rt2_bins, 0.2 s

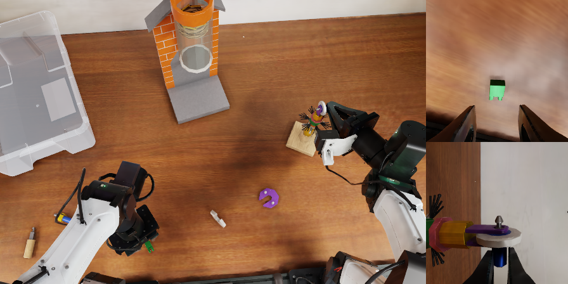R 359 -266 190, 88 41 -24, 26 1 97, 10. L 121 179 40, -22 -14 -96, 51 -86 0, 33. Camera 23 29 893, 37 -3 -93, -8 -100 0

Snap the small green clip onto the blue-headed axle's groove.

0 128 128 128 128 128 128 255 129 127 121 128 128 123 174
